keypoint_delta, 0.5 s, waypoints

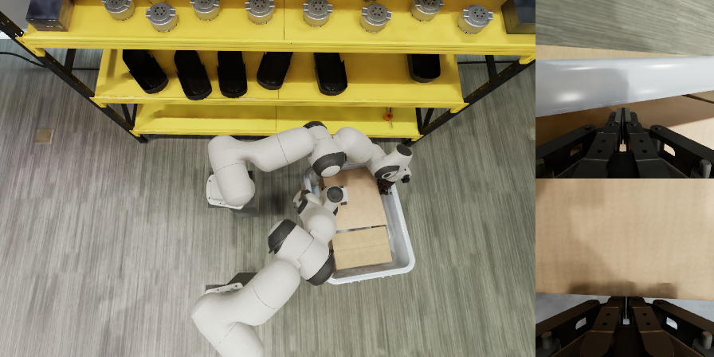R 299 1422 223, 8 99 9, 16 7 -98, 1. L 587 1401 262, 2 93 -38, 14 -38 -92, 1. Camera 1648, 0 97 23, 100 0 0

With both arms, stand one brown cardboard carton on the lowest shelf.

R488369494517499496515499504 L481392505470494491471492482
